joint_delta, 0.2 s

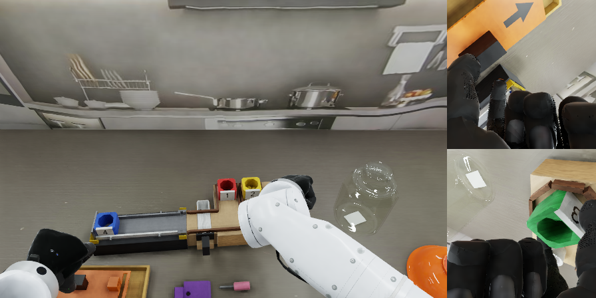R joints -59 -70 37 -83 -92 40 61, 523 -155 76, 0 0 -100, -85 53 0, 41, tips -26 -124 179, -27 -184 179, -13 -137 112, 2 -131 102, 13 -132 90. L joints 92 -22 -47 -123 74 36 -33, 364 269 88, 6 -1 -100, 100 6 6, 32, tips -2 130 183, -4 177 182, 2 139 117, 13 138 107, 27 128 86. Camera 73 -8 682, 73 0 -68, 1 -100 1

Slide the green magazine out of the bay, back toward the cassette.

R500504502498503496497459i500500500 L500500500500500500500503t501500500i500499500
